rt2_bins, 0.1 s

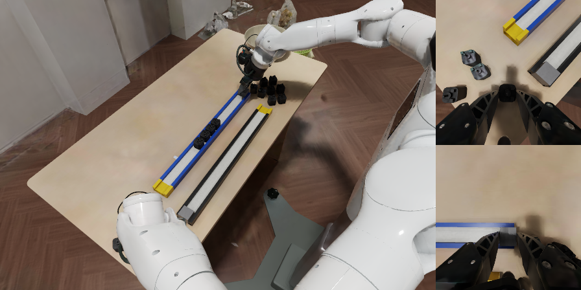R 571 -283 40, 37 3 -93, 7 -100 0, 33. L 421 359 44, 24 -20 -95, -66 -75 -1, 31. Camera 117 498 799, 37 -50 -78, -80 -60 0

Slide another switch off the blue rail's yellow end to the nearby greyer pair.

0 128 128 128 128 128 128 199 128 128 126 128 128 128 255
